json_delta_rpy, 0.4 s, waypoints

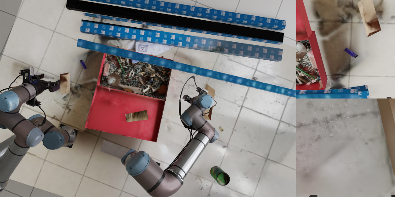R 549 -410 128, -3 4 -100, -17 -98 -4, 88. L 366 381 420, 48 -1 -88, -1 100 -2, 88. Camera 414 -140 1511, 4 1 -100, 37 -93 1

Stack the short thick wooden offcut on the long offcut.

{"right": {"position": {"x": -123.6, "y": 165.2, "z": 10.7}, "rotation": {"roll": -4.0, "pitch": 1.0, "yaw": -29.8}}}
